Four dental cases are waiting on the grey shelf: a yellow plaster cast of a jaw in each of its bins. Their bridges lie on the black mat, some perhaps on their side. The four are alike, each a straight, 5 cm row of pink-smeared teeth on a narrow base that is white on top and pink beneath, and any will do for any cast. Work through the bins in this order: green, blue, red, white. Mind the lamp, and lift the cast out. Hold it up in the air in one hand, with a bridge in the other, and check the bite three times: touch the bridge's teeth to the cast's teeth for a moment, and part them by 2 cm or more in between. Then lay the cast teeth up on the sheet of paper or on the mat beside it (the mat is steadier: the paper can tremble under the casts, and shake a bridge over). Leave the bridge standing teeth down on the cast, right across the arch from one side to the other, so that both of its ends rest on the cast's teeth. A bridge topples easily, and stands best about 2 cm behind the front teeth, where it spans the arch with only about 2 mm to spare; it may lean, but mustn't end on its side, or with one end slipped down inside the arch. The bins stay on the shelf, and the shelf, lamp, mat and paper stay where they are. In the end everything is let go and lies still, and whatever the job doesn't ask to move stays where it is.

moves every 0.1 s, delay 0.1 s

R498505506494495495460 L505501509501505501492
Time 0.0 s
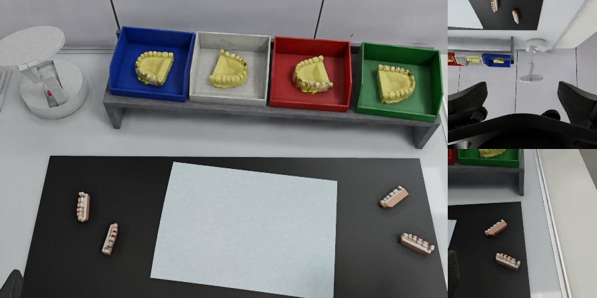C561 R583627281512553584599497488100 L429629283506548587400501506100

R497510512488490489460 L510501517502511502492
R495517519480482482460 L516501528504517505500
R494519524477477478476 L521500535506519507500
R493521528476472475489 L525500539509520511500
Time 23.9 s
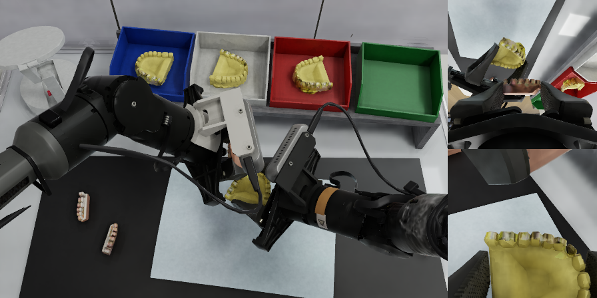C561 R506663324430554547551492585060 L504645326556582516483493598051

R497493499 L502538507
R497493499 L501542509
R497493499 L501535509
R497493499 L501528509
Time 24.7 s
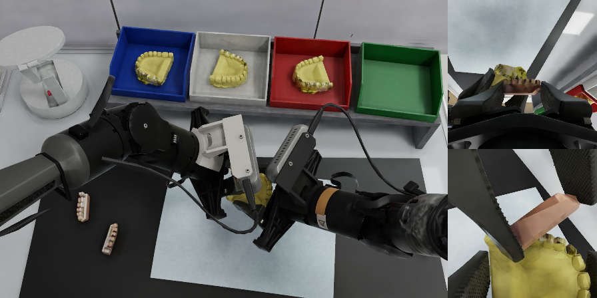C561 R507664324431556547552493585060 L505660327557581515486492599051

R494489499502499504490 L499488502
R494490499503498504490 L499468499
R495490499502499504490 L500458498
R496492499502499503490 L501451496
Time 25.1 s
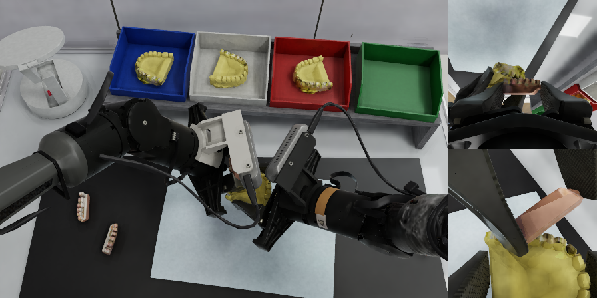C561 R506663324430553547552493585060 L504654328556582515484492598051

R497494499 L502466497
R497495499 L502481498
R498495499 L502492499
R498495499 L502494500
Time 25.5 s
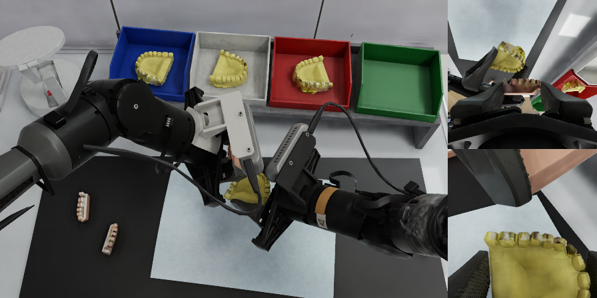C561 R506663324430553547552493585060 L504647327556582515484493598051

R498495499 L503494500
R498495499 L503494500
R498495499 L503494500
R498495499 L503494501
R498495499 L503494500
R498495499 L503494500
R498495499 L503494501
R498495499 L503494501
R498496499 L503494500
R498497499 L503494500
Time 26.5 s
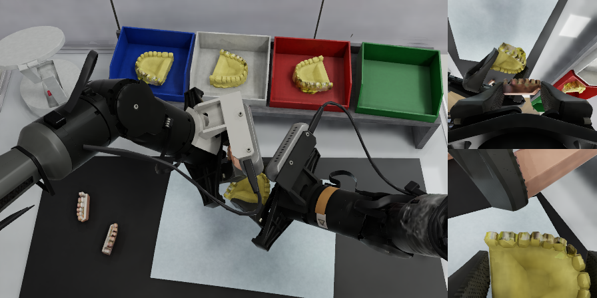C561 R506662324429553547552492585060 L504647327556582515484493598051

R498497499 L503494501
R498498499 L503494500
R499498498 L503493500
R499498499 L503494501
R499498499 L503494501
R499498498 L503494500
R499498499 L503494500
R499498499 L503494501
R499498499 L503494501
R499498499 L503494501
R512503503500503500490 L506495501501500499490
R526508508499506500490 L509497501501499500490
R542514512498510499490 L513500502500498500490
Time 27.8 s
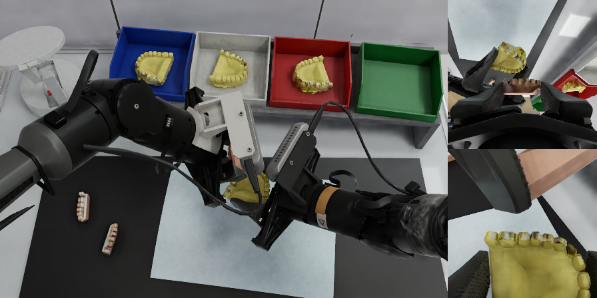C561 R508662325430552549553493584060 L505647326556582515483493598051

R553519514497512498490 L515503503499497500490
R560521513496514499490 L516507505498497501490
R564523513495516499490 L517508506499496501490
R566525511494518500490 L519508506499496501490
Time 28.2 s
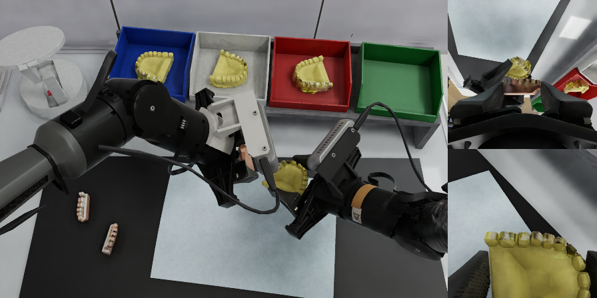C561 R527667331440554558567495574060 L509648327554583515481495598051

R566525510494519500490 L520508506499495501490
R564524508495519501490 L520508506499495500490
R561523507495519501490 L520508506500495500490
R554523504496517501490 L520508507500495500490
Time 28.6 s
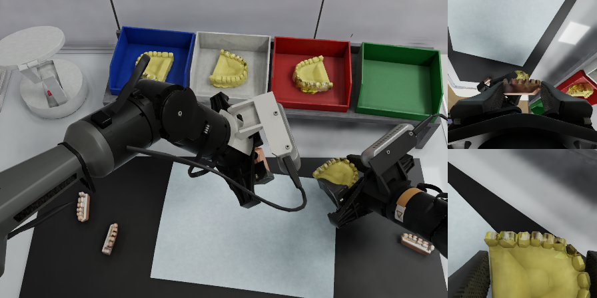C561 R549674336454557568582499557060 L514651327553584515476497597051

R547523502496515501490 L521508507500495500490
R529524499498510501490 L521507507501495500490
R514524497498505501490 L521507506501495500490
R505522496 L521507506501495500490
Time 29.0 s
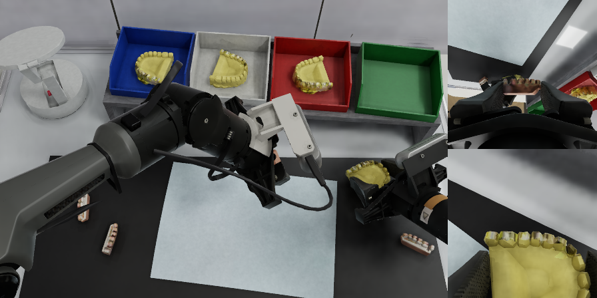C561 R559681337462559571588501547060 L520654328551585517472498596051

R502519496 L522508506501495499490
R503515497 L522508506501495499490
R503512498 L522508506502495499490
R503508498500502500517 L522507506502495499490
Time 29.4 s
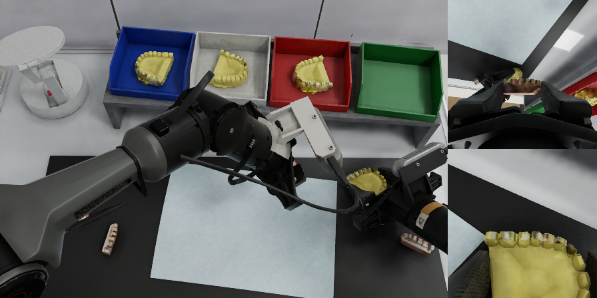C561 R559685337461558571588501547060 L526657329549585519467499594051

R503507497499502500517 L522507506502496498490
R503507497498501500512 L522507506502496498490
R502505496 L522507506502496498490
R503497494 L523506506503495498490
